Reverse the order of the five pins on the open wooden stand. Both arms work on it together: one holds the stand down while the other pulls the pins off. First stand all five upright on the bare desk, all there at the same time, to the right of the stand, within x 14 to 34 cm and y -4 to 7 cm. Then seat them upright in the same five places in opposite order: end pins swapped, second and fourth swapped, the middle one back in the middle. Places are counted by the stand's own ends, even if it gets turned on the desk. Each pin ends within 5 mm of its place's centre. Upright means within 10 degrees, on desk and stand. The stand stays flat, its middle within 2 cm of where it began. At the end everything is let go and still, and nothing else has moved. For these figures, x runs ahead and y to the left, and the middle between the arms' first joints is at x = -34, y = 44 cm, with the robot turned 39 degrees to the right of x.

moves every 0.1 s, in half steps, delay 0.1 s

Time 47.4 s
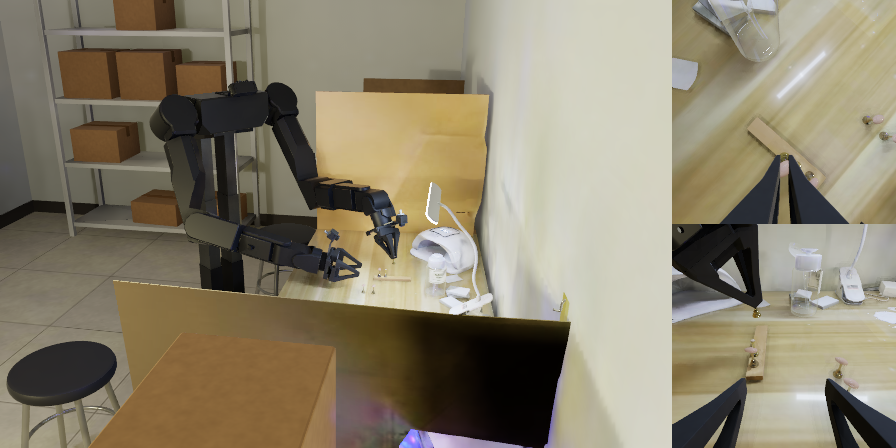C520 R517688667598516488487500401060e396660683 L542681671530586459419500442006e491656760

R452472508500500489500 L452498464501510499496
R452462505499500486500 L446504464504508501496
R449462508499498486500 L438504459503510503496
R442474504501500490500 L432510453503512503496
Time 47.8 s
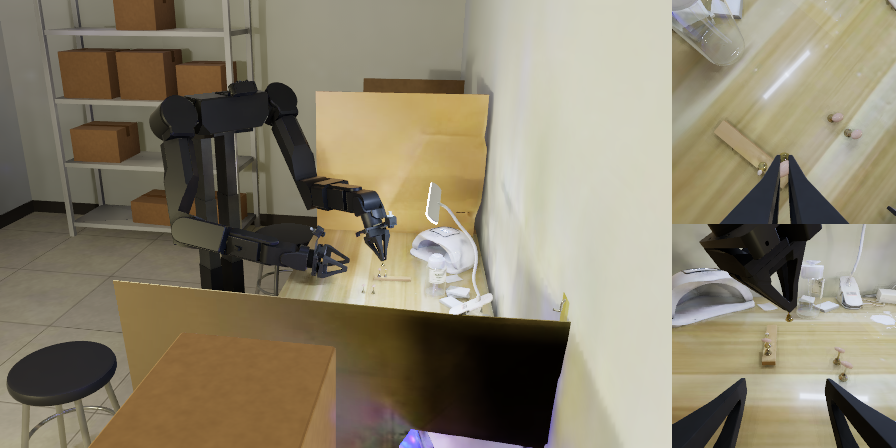C520 R508686670599512489489499401060e385664683 L533680664527586457416500446006e489654756

R441470505501500490500 L436518460504510504496e491488478
R449466505502500489500 L445522468504508504496e499488483
R446468505501502490500 L448528468506510500496
R444468505500502492500 L445536465507508501496
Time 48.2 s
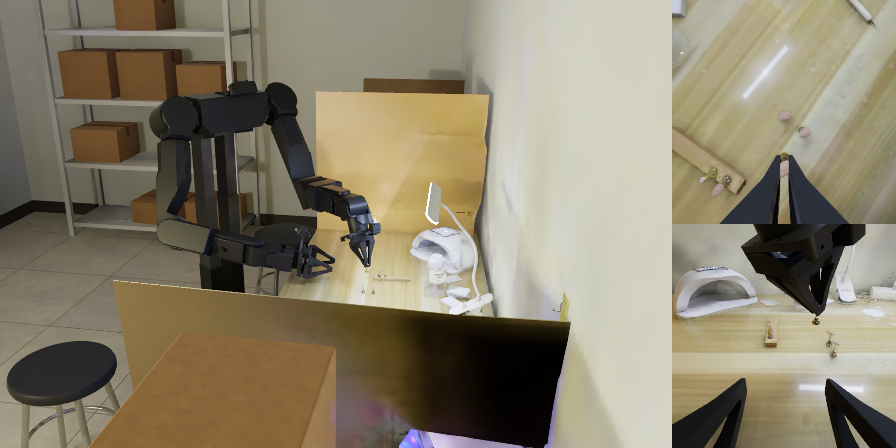C520 R497687671599511489489499401060e374666684 L522682657523587457413499451006e487653752

R449468508501500493500 L445534468507508504496
R459460503501500490500 L457542476506508503496
R469442504501500484500 L475552485504506501496e507486490
R483444501499500486500 L490554502507504501496e515486498
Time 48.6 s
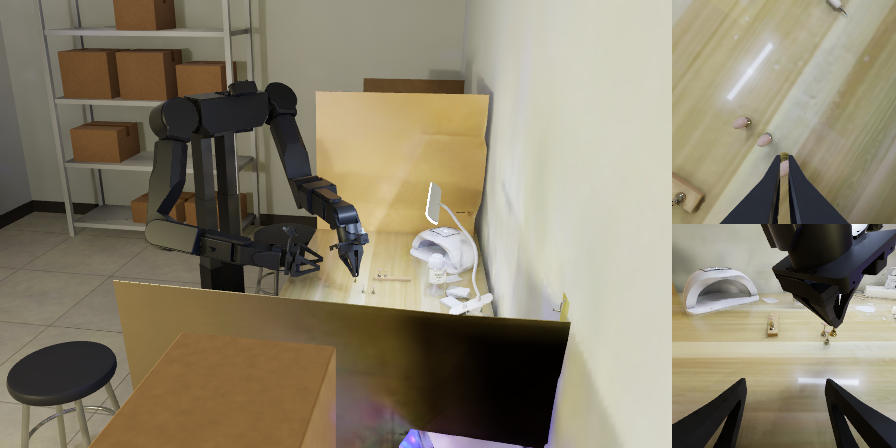C520 R489685672599510489489500401060e366666685 L513688650520588457411498455006e484651747

R493456496498500490500 L508546515511504497496
R500464494500500492500 L518530516507500498496
R500466494500502492500e496504507 L512518511
R498466493500502492500e496504507 L502510504
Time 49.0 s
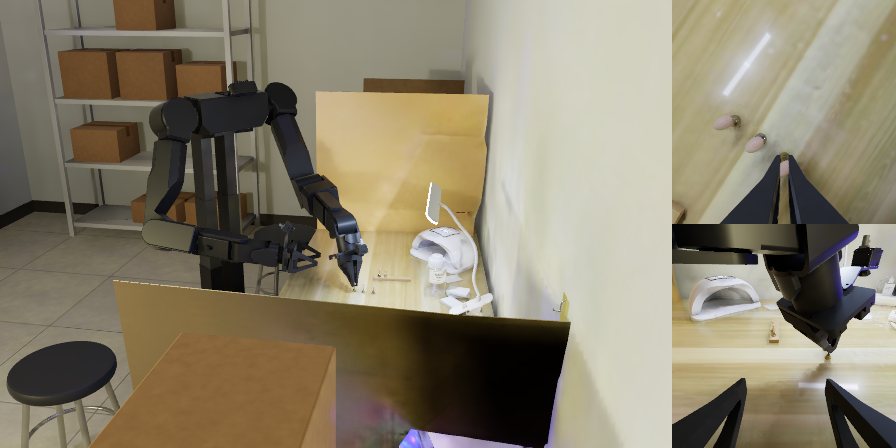C520 R487682672599508489489499401060e364666685 L514694651520589460410500456006e486649747

R498468496500500492500 L500508503
R500474506501498493500 L500508503e514492502
R499474504501500493500 L500508503e517490502
R499480501500500494500 L507508507
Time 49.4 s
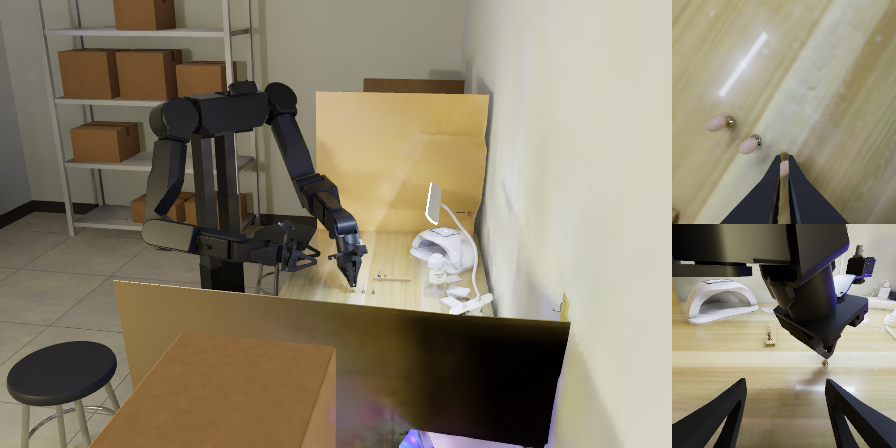C520 R487680671599506488488499401060e363666685 L513694651518589459410499457006e487648747

R499490501 L505510507
R500496500 L499508504501500501519
L499508504500500503519
L500506503501498501515
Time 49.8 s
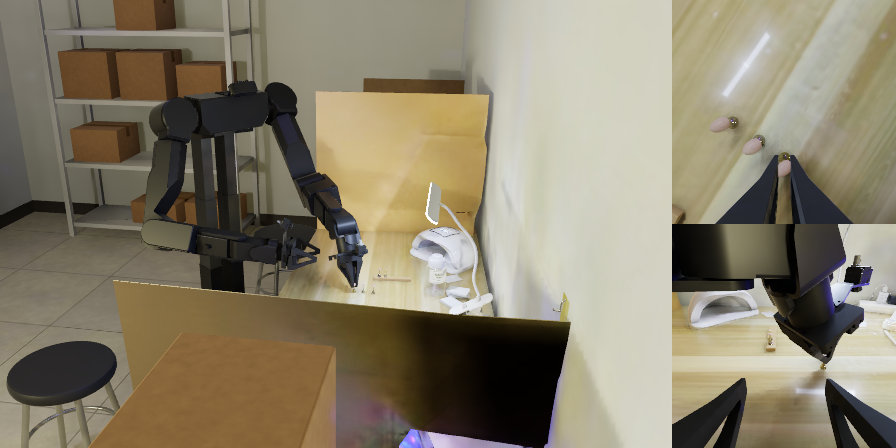C520 R487679671599505488488499401060e363666685 L513695651520589460410501457015e488648747

hold
L494500497
L496498496
L496496496
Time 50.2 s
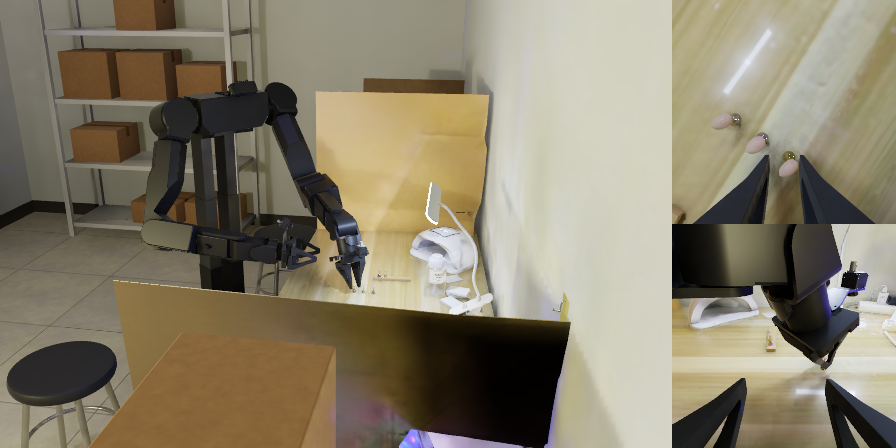C520 R487679671599505488488499401060e363666685 L514696652520590461410501457023e488648747

L498484509
L498474520
L500454511496500499494
L497458506497500497494e518498513
L494456495e517490505
